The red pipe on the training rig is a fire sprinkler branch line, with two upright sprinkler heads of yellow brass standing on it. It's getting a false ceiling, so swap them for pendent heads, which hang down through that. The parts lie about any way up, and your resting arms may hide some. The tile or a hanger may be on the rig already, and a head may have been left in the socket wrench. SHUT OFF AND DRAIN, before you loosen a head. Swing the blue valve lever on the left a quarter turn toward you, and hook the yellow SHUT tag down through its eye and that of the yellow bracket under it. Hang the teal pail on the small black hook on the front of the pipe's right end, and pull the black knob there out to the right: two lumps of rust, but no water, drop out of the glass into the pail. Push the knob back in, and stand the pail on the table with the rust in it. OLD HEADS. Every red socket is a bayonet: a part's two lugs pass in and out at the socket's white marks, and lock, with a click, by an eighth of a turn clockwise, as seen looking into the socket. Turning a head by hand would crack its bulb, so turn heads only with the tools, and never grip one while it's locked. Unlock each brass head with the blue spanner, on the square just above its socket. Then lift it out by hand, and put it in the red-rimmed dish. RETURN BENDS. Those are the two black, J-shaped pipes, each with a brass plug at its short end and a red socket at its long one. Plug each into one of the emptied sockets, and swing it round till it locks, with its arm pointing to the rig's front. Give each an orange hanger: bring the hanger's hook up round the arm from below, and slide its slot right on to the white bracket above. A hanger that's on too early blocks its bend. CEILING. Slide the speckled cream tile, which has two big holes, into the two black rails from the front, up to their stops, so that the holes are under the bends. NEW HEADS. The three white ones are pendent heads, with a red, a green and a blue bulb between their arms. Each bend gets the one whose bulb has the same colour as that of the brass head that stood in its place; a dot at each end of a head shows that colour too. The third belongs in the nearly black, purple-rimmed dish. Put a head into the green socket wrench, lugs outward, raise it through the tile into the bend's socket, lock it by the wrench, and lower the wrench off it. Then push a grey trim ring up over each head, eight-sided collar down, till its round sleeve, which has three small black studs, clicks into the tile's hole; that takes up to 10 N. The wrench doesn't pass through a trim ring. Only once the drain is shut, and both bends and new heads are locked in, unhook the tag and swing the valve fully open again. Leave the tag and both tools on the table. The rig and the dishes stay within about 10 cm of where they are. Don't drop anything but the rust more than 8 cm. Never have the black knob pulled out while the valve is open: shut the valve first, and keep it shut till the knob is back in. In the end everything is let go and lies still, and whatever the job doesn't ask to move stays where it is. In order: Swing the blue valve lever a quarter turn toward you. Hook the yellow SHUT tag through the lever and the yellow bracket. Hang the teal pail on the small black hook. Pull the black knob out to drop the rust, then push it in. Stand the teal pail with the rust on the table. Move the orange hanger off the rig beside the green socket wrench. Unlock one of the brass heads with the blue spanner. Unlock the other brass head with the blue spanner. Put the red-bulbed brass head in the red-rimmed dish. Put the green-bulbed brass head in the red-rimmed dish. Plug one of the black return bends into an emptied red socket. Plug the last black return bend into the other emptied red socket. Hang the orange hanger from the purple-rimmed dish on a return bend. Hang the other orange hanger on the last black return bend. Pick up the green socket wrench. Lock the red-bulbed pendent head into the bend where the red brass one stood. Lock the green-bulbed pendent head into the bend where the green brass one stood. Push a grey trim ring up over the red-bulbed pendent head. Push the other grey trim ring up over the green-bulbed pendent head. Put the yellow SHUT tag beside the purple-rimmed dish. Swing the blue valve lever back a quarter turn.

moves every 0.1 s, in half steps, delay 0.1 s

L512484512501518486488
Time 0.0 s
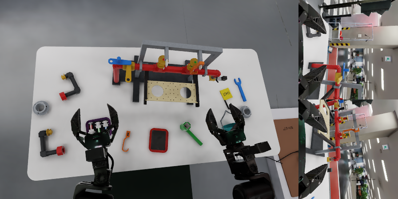C573 R596663293475503597596515524095e622649145 L477665292481507598598498520095e478651142

L526470525503538472488
L518454532503544472477
L518454536501546474482e423484540
L516456542496548487478e411478560
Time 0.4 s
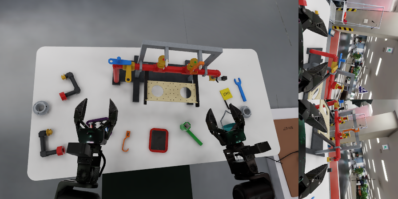C573 R596663293475503597596515524095e622649145 L484660296511507599597477491077e469649146

L515468548492550500485
L512470555489552514484
L511474561487552526490
L510474565485552534487
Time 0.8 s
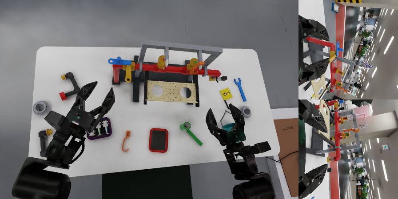C573 R596663293475503597596515524095e622649145 L489655305548516586587476457056e451642164

L514476566485552536491
L513474568487552536487
L515476568485552534491
L513480561490552531486
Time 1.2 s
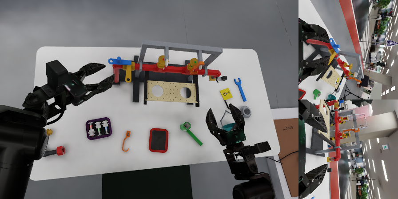C573 R596663293475503597596515524095e622649145 L493653316571541558567489427043e440627194

L511480557497552526490
L509492540501546516487
L503498527506540509491
L495508513507526503491
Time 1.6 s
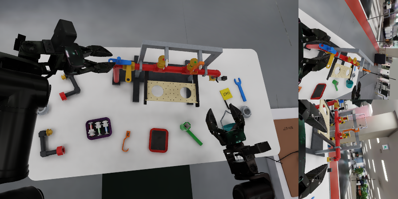C573 R596663293475503597596515524095e622649145 L495650324579553529536496407029e448616219

L495510505506516499494
L496508501502508500500
L499504504
hold
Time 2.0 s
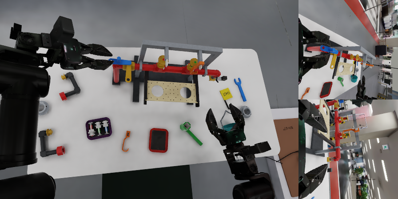C573 R596663293475503597596515524095e622649145 L494652325582553522526500404022e453613226

hold
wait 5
L510506500
L520510502
L526514503
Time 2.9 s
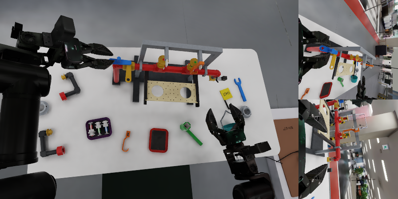C573 R596663293475503597596515524095e622649145 L495652326582553522526500404021e454613226

L526516503
L526516503500502500500
L524516501
L516510493500486500500
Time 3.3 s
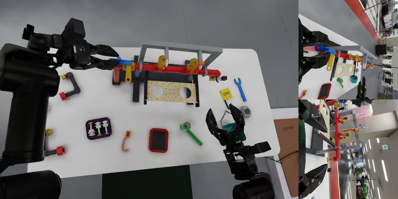C573 R596663293475503597596515524095e622649145 L500655327582553522525500403021e454615226

L505504483500470500500
L501500472500468500500
L507502473500470500500
L511502476500470500500
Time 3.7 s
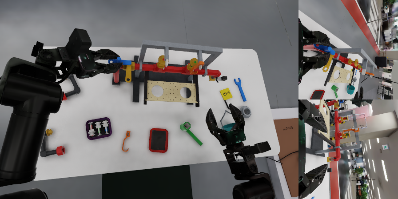C573 R596663293475503597596515524095e622649145 L501655326575553539546501411021e447621215

L513502474500470498500
L515502474498470498500
L517502477498470498500
L521500477498470500500
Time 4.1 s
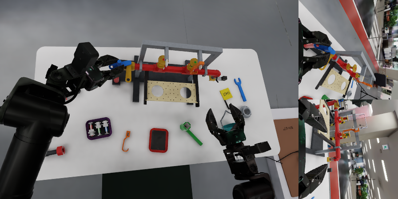C573 R596663293475503597596515524095e622649145 L501655323562553558567501426021e444626205

L522500480498470498500
L526500481500472498500
L528500481501470496500
L530498481499470496500
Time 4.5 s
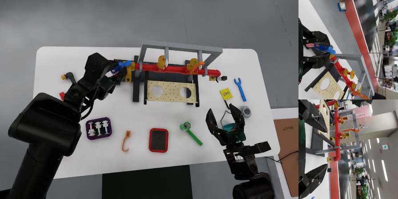C573 R596663293475503597596515524095e622649145 L502656322545553572584503446021e449634200

L532498484499472496500
L533496488499472496500
L531496490499472496500
L528496491501484496500
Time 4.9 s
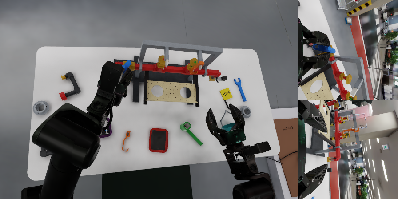C573 R596663293475503597596515524095e622649145 L505656320526554580595502468021e462645200

L525496495501484496500
L517498497500474498500e557522503
L517498497500482498500e531512500
L519500496
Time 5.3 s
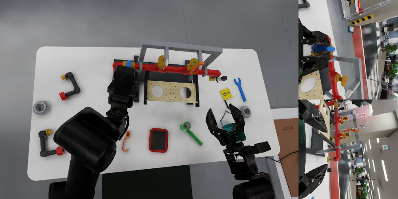C573 R596663293475503597596515524095e622649145 L508656320513553584599501484021e474650201

L515500497
L515502497
L511502498e488496500
L509500498e486496499
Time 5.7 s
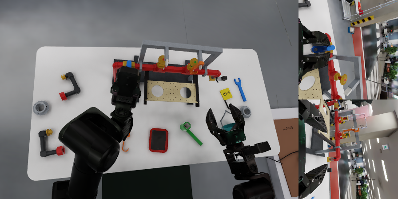C573 R596663293475503597596515524095e622649145 L509656319512553584599501485021e475650201

L507500497
L507500497
L507502497
L507500497
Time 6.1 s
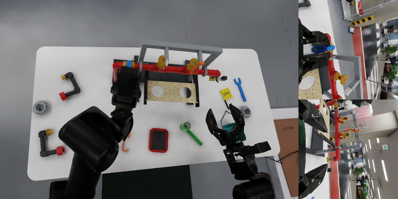C573 R596663293475503597596515524095e624649146 L510656319512553584599501485021e474650200

L505500497
R525524509487488495495 L499492485500502498506
R550548518473476491495 L493484474500502498506
R576548527469474482491e627482559 L474480464507504497507
R580550530465474479492e628474576 L459480461513506496500e419488435
R582554530464476475489 L433494455519506498500e389476389
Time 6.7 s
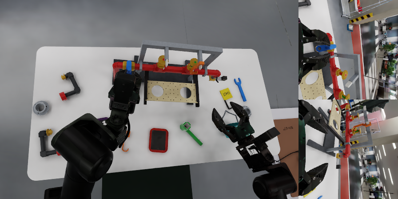C573 R605674296460526588591515537089e639647154 L509652314518550585598498481028e469650194

R583556532462482474492 L420506450525508497500
R585556535463488472491 L417532435527512497500
R585556537463494468494 L417550423525512497500
R577558533461498468493 L422572406519510496500
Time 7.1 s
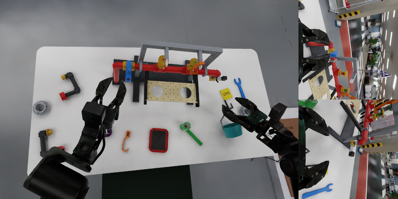C573 R622688301458557571589510544078e657641173 L497651304529529591595498470029e452643166

R574556530461502470495 L428580397517508495500
R563546531466508473495 L439576407513504496500
R556540529474510477500 L446568418511502498500
R535528521483506484500 L460542445508500500500
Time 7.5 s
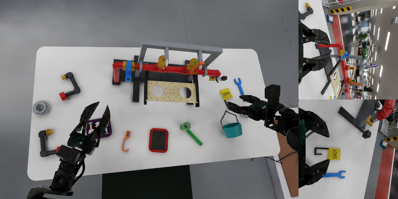C573 R637700306475581552592503539072e662635193 L486662285538513592593499462029e453637141

R524518513488504489500 L466534465502498498500
R513508507493502495500 L480510486
R505502505 L484506497
L489498502
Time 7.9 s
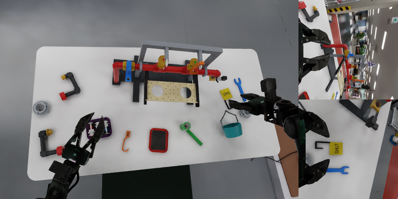C573 R641704308481586547593500537072e661633202 L482668278539511592592499461029e456637136

L489498502
L489498502
L491498502
L493500503
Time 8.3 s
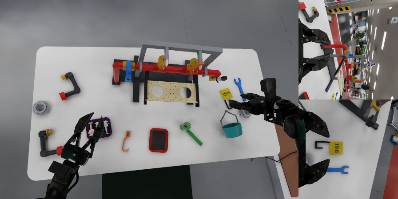C573 R641704308481587546593500537072e661633202 L482667279538510592592499462029e456637136

L496500501
hold
hold
hold
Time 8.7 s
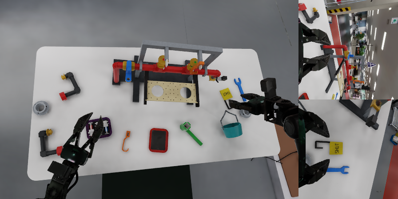C573 R641704308481587546593500537072e660633202 L481668279538511592592499462029e456636136

hold
R497518507502502498500
R493536515
R485546513500500498500
R487542516
R489528512
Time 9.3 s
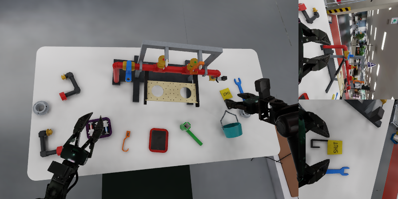C573 R641710311483586548593498536072e658635203 L481668279538511592593500462029e456636136

R492518509
R495510507
R493508505
R495504503502500500461
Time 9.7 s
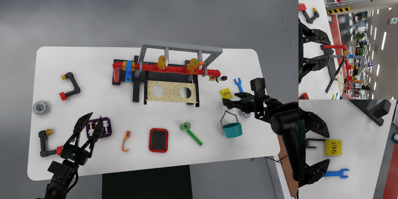C573 R640714313484587547593498536072e656636205 L481668279538511592593500462029e456636136

R496502501502500500461
R498502500500502500469
R503506494498502500481
R501502494500500502481
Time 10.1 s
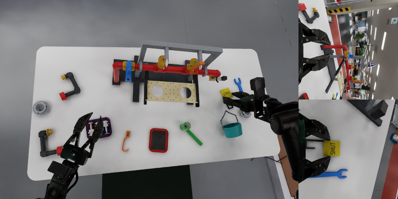C573 R639713313484586548593497536053e656636205 L481668279538511592593500462029e456636136

R499502496500500500481
R499486496
R499470496
R502458502
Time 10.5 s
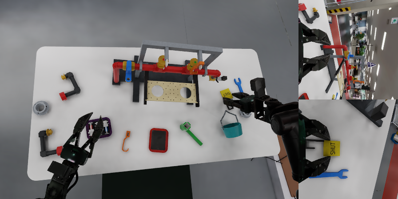C573 R639712312484586548593498536053e656636205 L481668279538511592593500462029e456636136

R501456504
R499472504
R499488506
hold
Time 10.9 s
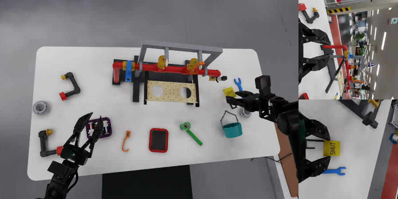C573 R639706312484586548593498536053e658634205 L481668279538511592593500462029e456636136

hold
R505462485492498511490 L527484499510502520507
R508426469486496522490 L553470498521502539507
R524394472485496524490 L580460495528506544513
R521390465483494525490 L587460494530506546510
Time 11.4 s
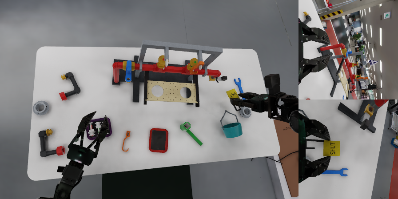C573 R639697307473588540592511538053e662629206 L487664279536508593590523463036e456637136

R511398461485494528490 L595460496532508543513
R502410458483494527490 L600460499535510539509
R475432450482494529490e530446502 L604466502536514537512
R455448449484492530490e523460496 L607466502538516536509
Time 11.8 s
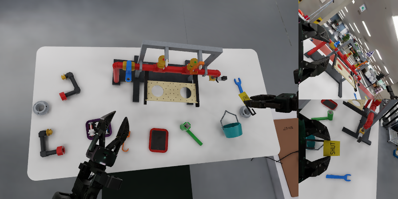C573 R638677297452584526584536540053e670617207 L506656278540498592573560469050e458639138

R436474441483492527490 L606478500539518532511
R417484435482492531490 L605490496539520532508
R405484435485490534490 L596508488539522532508
R405486433485490534490e501510484 L591520483541524530505
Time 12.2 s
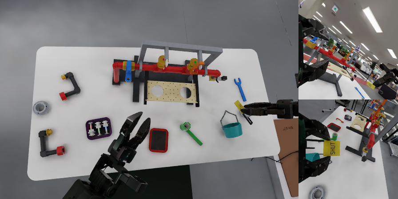C573 R624671285433573513571559539053e672615206 L527652277554484583551584483061e459644147

R405486433483490533490e503508486 L586538476541528528505
R415494433482490529490 L583546469540530526500
R409492432482490531490 L568546472534526525500e511518559
R405488433483490533490 L559540477530524522500
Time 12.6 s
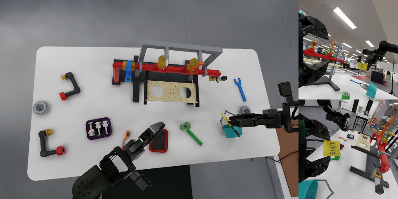C573 R604667271416555499551578535053e671619203 L544660271573475563530595503067e459648160

R404486447484494531490e488524489 L543524486522516514500
R402486457484498530490e487522493 L530516492513510509500
R405496478483504523490 L517506495506504503500
R395494496483510523490 L508502500
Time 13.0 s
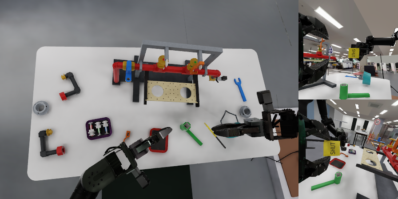C573 R583663261407535492531591527053e667625202 L552665268582474552521597514067e460650167

R404492514486512520490 L504500499
R416494523487514516490e480516508
R441496519490512510490e497500507
R462506505493506503490
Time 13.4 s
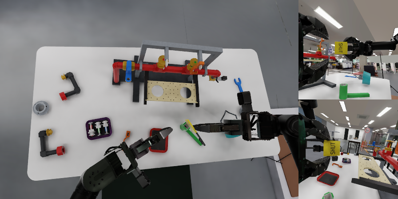C573 R565661265402521499520597515053e660633202 L552665268582474551521597514067e460650167

R479500502
R490498498
hold
hold
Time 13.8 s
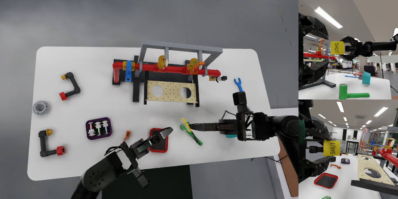C573 R562662266402520500520597513053e660634203 L552665268582474551522597514067e461650167

L517490509502500498500
L529484518
L527484517503500496500
L520488514
L518492514
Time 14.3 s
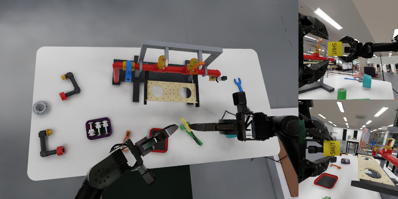C573 R561661266402520500520597513053e660634203 L557662270581472551523596515067e464652169

L516492511
L514492511
L511494508
L511494508
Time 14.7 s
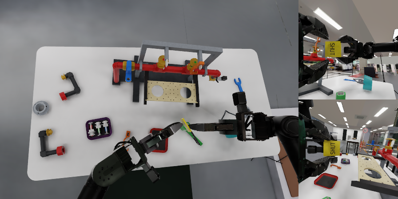C573 R561661265402520500520597513053e660634203 L561661272581472551523596516067e466653171

L511496508
L507498507
L505498505
L505498505
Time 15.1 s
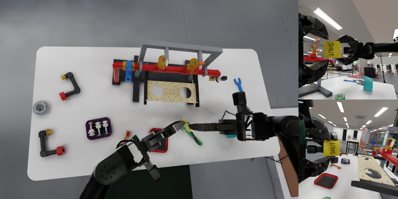C573 R561661265402520500520597513053e660634203 L562660273581472551523596516067e467654172

L504498503500500498464
L500500502500500498464
L500502502500500500472
L500500502500500500479
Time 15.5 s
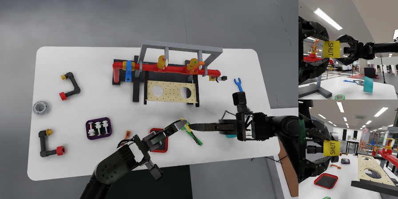C573 R561661265402520500520597513053e660634203 L563660274581472551524596516053e468654172

L500500500500500500479
L500500500500500500479
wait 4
R500500500500500500514
R500500500500500500514
R500500500500500500511
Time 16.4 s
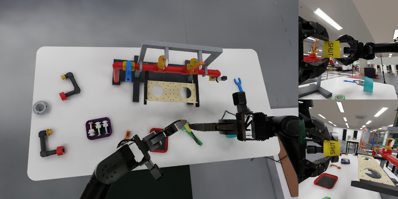C573 R561661266402520500520597513057e660634203 L563660274581472551524596516053e468654173

R500500500500500500505
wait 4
R502500498
R504500499
R518496501 L503500496497500495490
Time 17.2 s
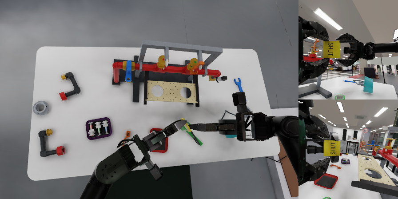C573 R561661265402520500520597513065e660633202 L563660274581472551524596516053e468654172

R532494502 L505500493496500491490
R553492510503502496500e535462497 L500502488488498479490
R565492512507504495500e545454490 L497506483481498472490
R571494524519510487500 L479516484474496466490
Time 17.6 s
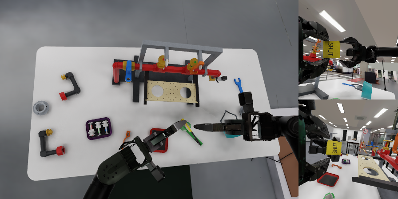C573 R569660266402520500520597514065e664629201 L563659273577466554534594511053e470655171

R567490531528516483500 L461520490469492461490
R565488545539522479500 L437528500466490463490
R561492553546524474500 L422528505464490465490
R560492550548526473500 L411528509464488467490
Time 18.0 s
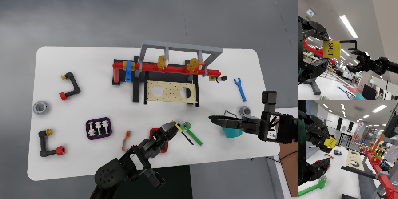C573 R582658275407531520536588533065e673622192 L553662272563459566559581493053e473655165

R560492550548528473500 L411530507466488467490
R558502536548526473500 L411532507466488467490
R560506526550526473500 L411532507464488467490
R560518507550528475500 L411528505466488467490
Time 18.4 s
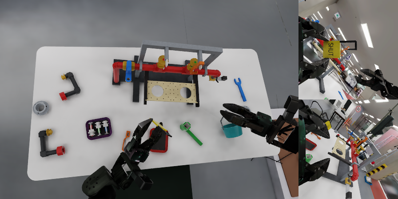C573 R595658285421536550560561552065e675620177 L534667275546464581579559481053e471654159

R562524498550530475500 L414526504466488467490
R560532485548528475500 L418520511468488467490
R561534481548528475500 L426520516469486470490
R551534479539524479500 L442512538471484472490
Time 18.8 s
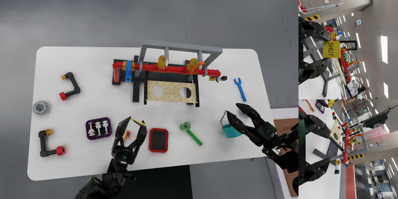C573 R609662287442525577581523554065e666626155 L516673278530477593592531478053e468651152

R544536482532522484500 L459506553474482475490
R534526490525516488500 L477494577480476478490
R522524492513510494500 L492490596481474480490
R513510498507504495500 L500480604485476481490
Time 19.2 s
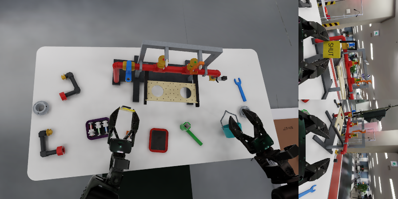C573 R616667284455512588589502545065e656632145 L508677291512493599599511489053e471652153

R506504501 L503478600489478486490
L504482584494486491490
L505484568497492493490e508510565
L500496545496494497490e489502549
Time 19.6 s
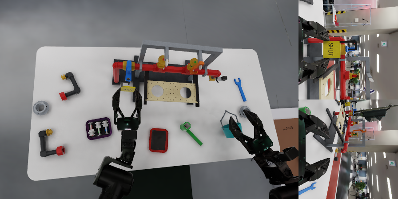C573 R618668283456511589590500544065e654633145 L508674309498501600600501502053e481657164

L505496527
L504500511
L500504502
hold
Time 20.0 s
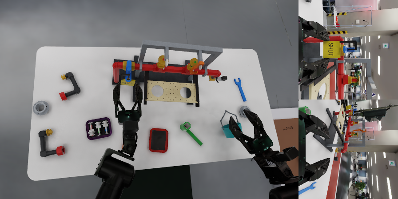C573 R618668284456511589590500544065e654633145 L508673314496501600600501504053e480658170

hold
L500504498
L501506496500498498490
L501510496
L503514496e488498510
L500512498e481496513
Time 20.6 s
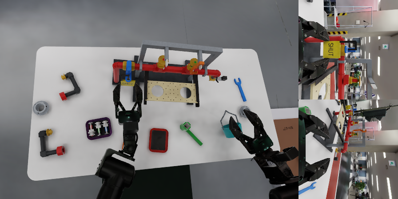C573 R618668284456511589590500544065e654633145 L508675314495501600600500505053e480658170

L502510500
L502510500
L500510500
L500508500
